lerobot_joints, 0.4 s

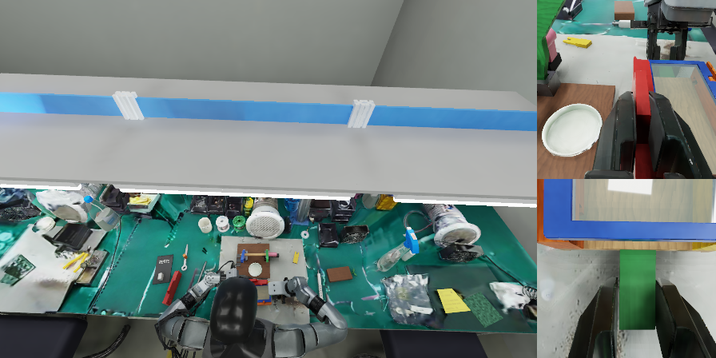R joints -32 -63 42 -22 8 24 58, 186 -107 14, -6 50 -87, 99 13 0, 20. L joints -23 51 -35 -11 -35 -1 -45, 216 10 79, 12 -96 -24, -99 -13 0, 8. Camera -48 -66 1090, 64 3 -76, 7 -100 2
{"right_j1.pos": -32.3, "right_j2.pos": -62.5, "right_j3.pos": 42.0, "right_j4.pos": -22.3, "right_j5.pos": 7.8, "right_j6.pos": 23.9, "right_j7.pos": 57.8, "right_grip.pos": 25, "left_j1.pos": -23.0, "left_j2.pos": 51.4, "left_j3.pos": -34.6, "left_j4.pos": -11.0, "left_j5.pos": -34.9, "left_j6.pos": -0.6, "left_j7.pos": -45.4, "left_grip.pos": 10}

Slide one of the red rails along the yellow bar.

{"right_j1.pos": -32.3, "right_j2.pos": -62.5, "right_j3.pos": 42.0, "right_j4.pos": -22.3, "right_j5.pos": 7.8, "right_j6.pos": 23.9, "right_j7.pos": 57.8, "right_grip.pos": 0, "left_j1.pos": -24.0, "left_j2.pos": 50.5, "left_j3.pos": -35.5, "left_j4.pos": -11.1, "left_j5.pos": -34.4, "left_j6.pos": 0.7, "left_j7.pos": -44.7, "left_grip.pos": 0}
